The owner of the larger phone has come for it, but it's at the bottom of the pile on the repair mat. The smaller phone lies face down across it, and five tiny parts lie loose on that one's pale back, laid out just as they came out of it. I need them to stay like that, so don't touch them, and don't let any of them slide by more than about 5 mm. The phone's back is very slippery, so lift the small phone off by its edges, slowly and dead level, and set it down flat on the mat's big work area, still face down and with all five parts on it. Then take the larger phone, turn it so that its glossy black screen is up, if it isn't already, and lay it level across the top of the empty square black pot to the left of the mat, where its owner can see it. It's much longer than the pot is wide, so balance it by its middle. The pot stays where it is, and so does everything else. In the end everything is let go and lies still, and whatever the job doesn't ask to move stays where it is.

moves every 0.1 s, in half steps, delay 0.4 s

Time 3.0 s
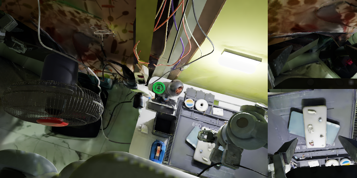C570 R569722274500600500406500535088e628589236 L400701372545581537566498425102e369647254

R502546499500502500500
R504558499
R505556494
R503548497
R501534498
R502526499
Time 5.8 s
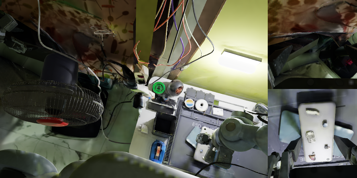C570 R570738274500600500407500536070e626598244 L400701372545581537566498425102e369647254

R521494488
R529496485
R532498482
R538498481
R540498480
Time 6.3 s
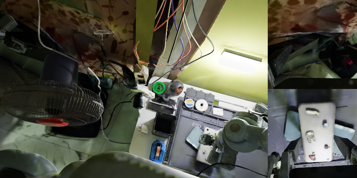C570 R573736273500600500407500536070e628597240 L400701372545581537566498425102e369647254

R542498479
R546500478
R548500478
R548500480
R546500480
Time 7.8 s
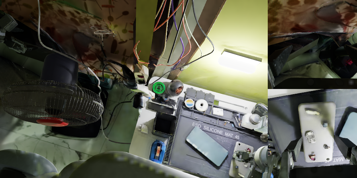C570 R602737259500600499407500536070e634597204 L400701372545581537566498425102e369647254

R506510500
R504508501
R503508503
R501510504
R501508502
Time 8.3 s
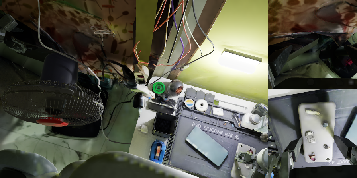C570 R605739257500600499407500536070e634597204 L400701372545581537566498425102e369647254

R501506504
R499502504e500494513
hold
hold
hold
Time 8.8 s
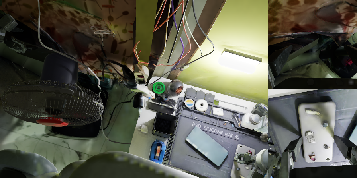C570 R605741257500600499407500536070e634597206 L400701372545581537566498425102e369647254

hold
R502500499500500500525
R502500499500500500525
R500500500500500500522
R501498502500500500508
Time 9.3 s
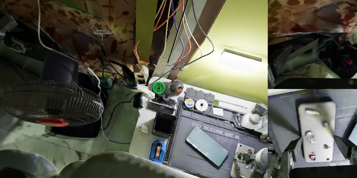C570 R605741258500600500406500535070e634596207 L400701372545581537566498425102e369647254

R501482502
R501466502
R488452503500488500500
R481444506500474500500
R465452515502456499500e489450526
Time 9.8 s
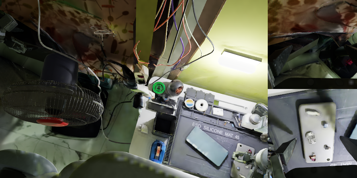C570 R605741258500600499407500536093e634596207 L400701372545581537566498425102e369647254

R454464520502444499500e487436568
R445476518498438501500
R440486517498440501500
R437492520498440501500e470456605
R435496521498438501500e458448621
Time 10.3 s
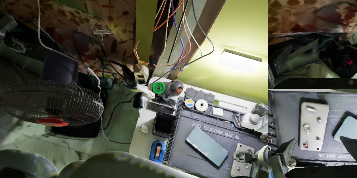C570 R601730260501600500401501514093e632590206 L400701372545581537566498425102e369647254

R440500522498436501500
R439506518498438501500
R446508516498446501500e448476599
R452510514498452501500e441474597
R471508508500466500500
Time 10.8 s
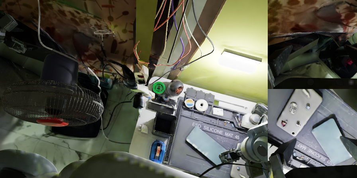C570 R587727266501600500409501459093e625578229 L400701372545581537566498425102e369647254

R482508503500478500500
R490504503500490500500e479492527
R494502502e482492518
hold
hold
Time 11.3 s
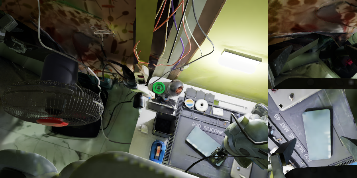C570 R576729270501600500432501426093e615574249 L400701372545581537566498425102e369647254

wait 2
R500516500
R501532502
R498544501
R499548502
R499540502e493532531
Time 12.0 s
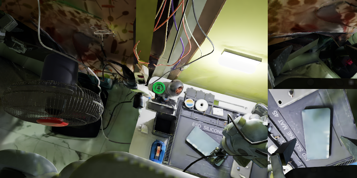C570 R575730270501600500434500424093e613574252 L400701372545581537566498425102e369647254

R499530502e492522523
R502518501
R502512499
R501504502
hold
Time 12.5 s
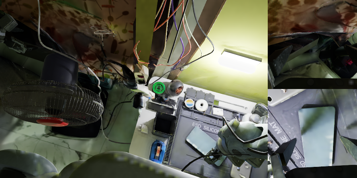C570 R575739270500600500434500424093e613582258 L400701372545581537566498425102e369647254

hold
hold
R498500501500500500460 L488480501505504503500
R498500501500500500460 L477460500512506505500
R498500501500500500460 L466422499524512512500
R500500500500500500460 L467398493534518515500e488482458
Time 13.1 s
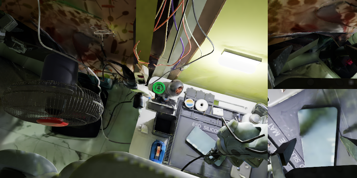C570 R575741270501600500434500425093e613584260 L400701372545581537566498425102e369647253

R500500500500500500460 L482378487539526518500e490484451
R500500500500500500460 L496376478540528522500
R498482501 L521380473540530522500
R498464501 L537386468540532522500
R494440500500504515490 L554394463540536522500e498494459
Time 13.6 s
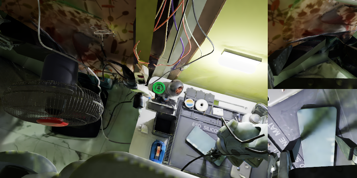C570 R575741270501600500434500425074e613583259 L394684371543577547556518420102e368646248

R491428498500508527490 L563400461538536522500e495484460
R493424504502510535490 L576412453534538523500
R491426505503512539490 L587416449533540521500
R491432505504514541490 L597422447531542520500
R492436509504514541490 L605426446531542520500e492478486
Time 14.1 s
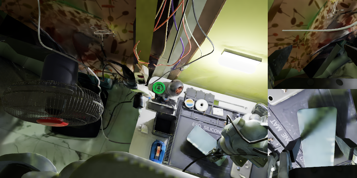C570 R574733270494600499434495425074e614577252 L401656364545566560526555421102e369647239

R490438509504514541490 L613434444529544521500e488468487
R490440509503512539490 L617448439527544521500
R488442508504512541490 L623456437524546518500
R488444508502512541490 L627460436523546516500
R488444508502514541490 L627468436521546515500e486466523
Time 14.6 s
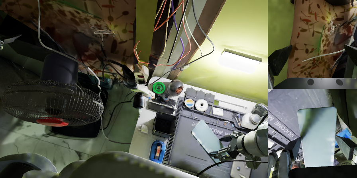C570 R569715270458591503433471432074e622569227 L424636351556558560488577437102e368646235

R486444508504514541490 L628474433520546513500e485458527
R483444507502512541490 L626488432518546511500
R483442505502512541490 L628492431517546508500
R483442507502512541490 L630500431516546506500
R481442506502512543490 L629504429516546506500
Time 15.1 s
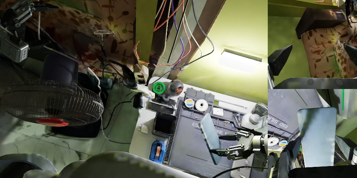C570 R564700271429569510441448438074e627574212 L455625336569555546457583466102e366639240

R479440506504512543490 L627512428513548502500
R476436505504512543490 L626516426513548500500
R474432503502510543490 L622526427512548499500
R474432503502510541490 L621530423513548496500
R472428504502512541490 L616536420512550492500
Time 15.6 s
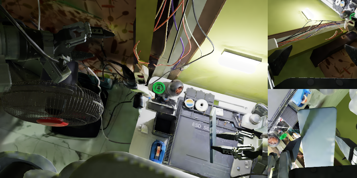C570 R559685272410538519458430443074e631585203 L487624319581553524445584499102e364628254

R468422503502510543490 L613540417512552490500
R463412502503510545490 L598544421511550486500
R463406502503510545490e499550454 L585544427511548482500
R463408501501508539490e496548449 L557538439510542483500
R465412500501506533490 L533530451508536483500e541482555
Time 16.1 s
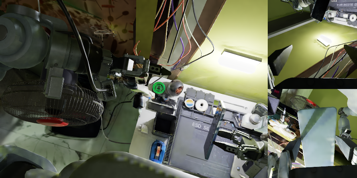C570 R553668274405503530480419445074e633596195 L519628301588547495457584534102e368610275

R473432500502504522490 L512518469506524486500e522490527
R480454497503502516490 L499512484504514491500
R491476498502502508490e496512485 L498504494501506496500
R496488499
R498496501
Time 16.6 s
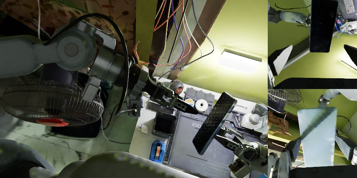C570 R545647275411473537502417445074e632605185 L535636285587535466488583555102e380600294

R499496498
R499496498
R499494498
hold
hold
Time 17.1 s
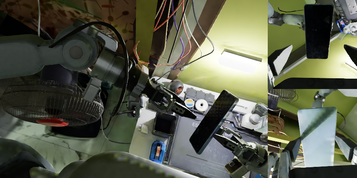C570 R543643275413468538505417444074e632607183 L534637284587533462493583556102e381600295

hold
hold
L513504494
L526510490
L541518484
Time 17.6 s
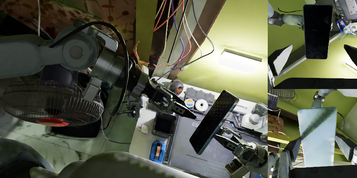C570 R543643275413468538506418444074e632606184 L534637284586533462493583556102e381600296

L550520479
L546518478
L537516483
L524510491
L517506495502500499500
L510502499
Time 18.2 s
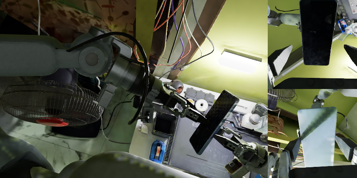C570 R543643275413468538506418444074e632606184 L543640281587533462493583556102e388598303

hold
hold
hold
hold
L501498502500500500460
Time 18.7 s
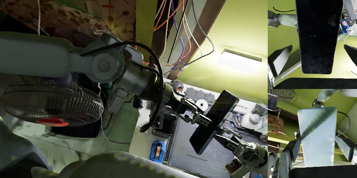C570 R543643275413468538506418444074e632606184 L548642278586533462493583556102e394597308

L501500502500500500460
L500500500500500500460
L500500500500500500460
L500500500500500500460
L500500500500500500460
hold
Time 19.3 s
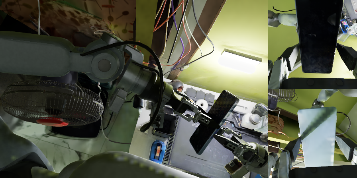C570 R543643275413468538506418444074e632606184 L548642279586533462493582556074e394597308

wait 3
R500500500500500500520
R500500500500500500520
R500502500500500500518
R502504501498500499507e497512488
R510508499 L496498499
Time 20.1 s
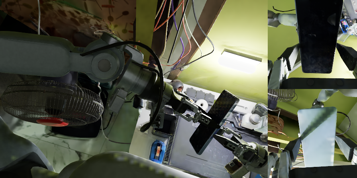C570 R543643275413468538506418444074e632606184 L548642279586533462493582556074e394597308

R517510495 L494496502
R538524493498498492500e505446540 L491506505500496506490
R552534493496498485500e503432547 L490516507502494514490
R561542495492498481500 L482532509503488526490
R563540494492498481500 L477544513504482536490
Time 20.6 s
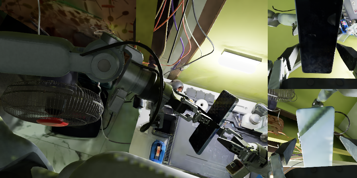C570 R544643275413468538506417444093e632605184 L548642279586533462493582556074e394596308

R555534496493498483500 L474558512505480544490
R545528497494498487500e497494490 L475568514505480546490
R530520497496498493500e498512478 L473576516505480546490
R521512500499500496500 L474580518506478548490
R510506499 L474584518506478548490
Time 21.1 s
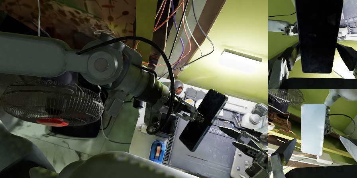C570 R556650273409480536498415447093e632594191 L544651282580553472468577555074e395591307

R504502501 L477586521506478548490
Re498512480 L476592524504478549490
Re497514476 L478594525506478548490
R502502501 L480604525504476549490
R502504499 L481608522503476547490
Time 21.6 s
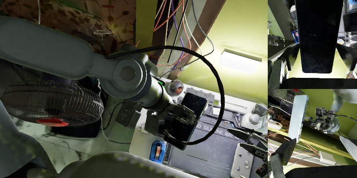C570 R561653272408485536494415448093e632593190 L536672286554584488429553546074e413578313

L483608522504478543490
L485604519504480541490
Re497512482 L491588513501488525490
Re497512482 L498572513501494510490e528576525
L498548509e498570523
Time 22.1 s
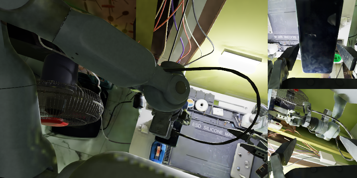C570 R561653272408485536494414449093e632595188 L530698290515599498406515530074e446575320

L499530496
L502510499
L501502504e495512504
L501500504e495508504
hold
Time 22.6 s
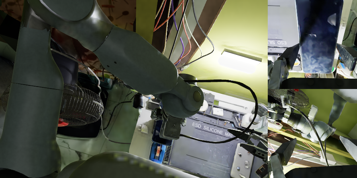C570 R562653272408485536494414449093e631596186 L528716292499600500403499524074e462588325

hold
hold
L501504502
L501508502
L500510500
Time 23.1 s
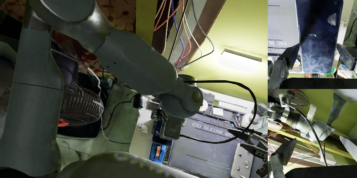C570 R562653272408485536494414449093e631597186 L528717293499600500403499523074e461591325

L500510500e488534510
L500508500e484540511
L501508496
L501506498
L500506500
L500500500
hold
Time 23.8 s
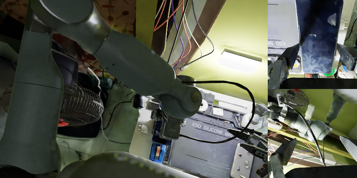C570 R562653272408485536494414449093e631597186 L528719293499600500403499523074e460595327

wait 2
L500500500500500500520
L500500500500500500520
L500500500500500500518
L500500500500500500507e487524506
L500488500e481522506
L501478496
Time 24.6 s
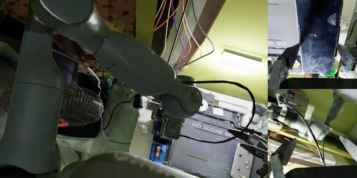C570 R562653272408485536494414449093e631597186 L528719293500600500403500523081e459596327

L500448500
L499424502
L503410503
L502408501e472458491
L503430503
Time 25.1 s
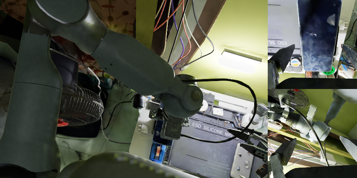C570 R562653272408485536494414449093e631597186 L528716292499600499403499523093e457597327

L503454503
L499480502
L499492502
L497498503
L497498503
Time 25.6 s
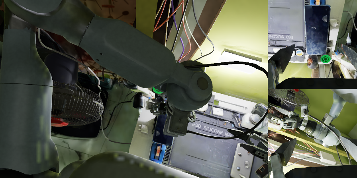C570 R562653272408485536494414449093e631597186 L529697292500600500403500523093e452588326

L497498503
hold
hold
hold
hold
hold
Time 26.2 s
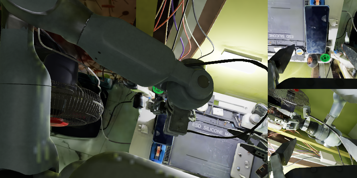C570 R562653272408485536494414449093e631597186 L528695293500600500403500523093e451587325

hold
hold
hold
hold
hold
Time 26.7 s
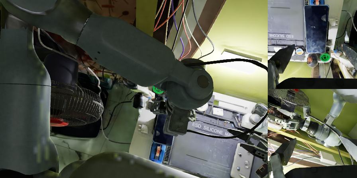C570 R562653272408485536494414449093e631597186 L528695293500600500403500523093e451587325

hold
hold
hold
hold
hold
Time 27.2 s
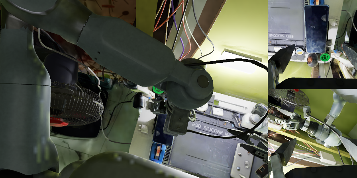C570 R562653272408485536494414449093e631597186 L528695293500600500403500523093e451587325

done
